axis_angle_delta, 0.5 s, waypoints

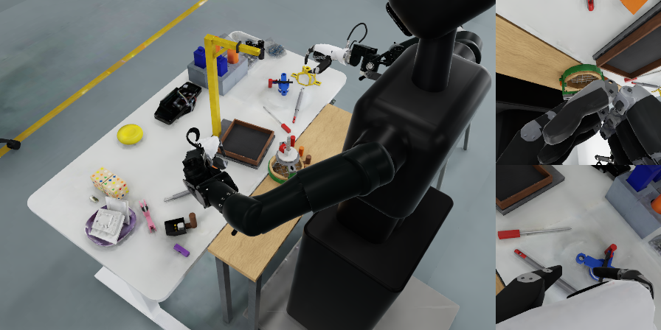R 472 -314 175, 52 51 -68, 82 -51 24, 34, tips -15 117 192, -16 177 201, -26 128 150, -48 134 143, -69 139 137. L 421 196 158, -35 -62 -70, 80 -59 11, 20, tips 57 135 191, 60 178 201, 60 135 146, 80 139 136, 101 145 128. Camera -145 775 1143, 40 -48 -78, -77 -64 0

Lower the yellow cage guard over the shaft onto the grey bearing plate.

right position: 3.0 -9.0 -5.6; rotation: 0.33 0.06 -0.94 34.6; gripper: 3.9; thumb: 0.0 0.1 0.0; index: 0.0 0.0 0.0
left position: 0.0 0.0 0.0; gripper: 2.4; thumb: 0.0 0.1 0.0; index: 0.0 -0.1 0.0
